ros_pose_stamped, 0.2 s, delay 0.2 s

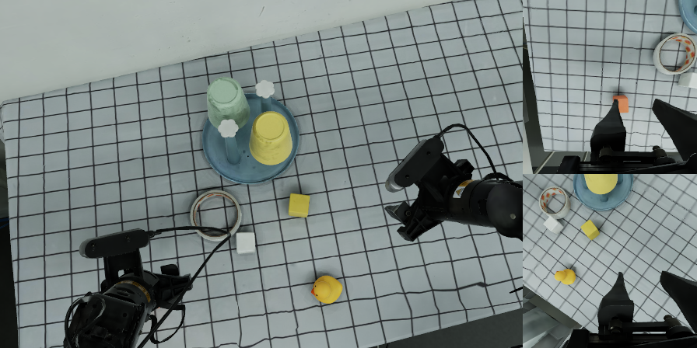R 299 -223 112, 33 20 -92, 51 -86 -1, 58. L 285 193 94, 25 0 -97, -6 -100 -2, 57. Camera 202 20 778, 28 -5 -96, -27 -96 -3
right_pose: {position: {x: 0.2995, y: -0.2231, z: 0.1116}, orientation: {x: -0.945, y: -0.260, z: -0.190, w: 0.056}}
right_gripper: {position: 0.0578}
left_pose: {position: {x: 0.2846, y: 0.1933, z: 0.0936}, orientation: {x: -0.991, y: 0.029, z: -0.127, w: 0.005}}
left_gripper: {position: 0.0574}

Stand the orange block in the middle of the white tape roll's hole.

right_pose: {position: {x: 0.2995, y: -0.2232, z: 0.1115}, orientation: {x: -0.945, y: -0.260, z: -0.190, w: 0.056}}
right_gripper: {position: 0.0571}
left_pose: {position: {x: 0.2595, y: 0.2134, z: 0.0715}, orientation: {x: -0.996, y: 0.005, z: -0.092, w: -0.002}}
left_gripper: {position: 0.0573}
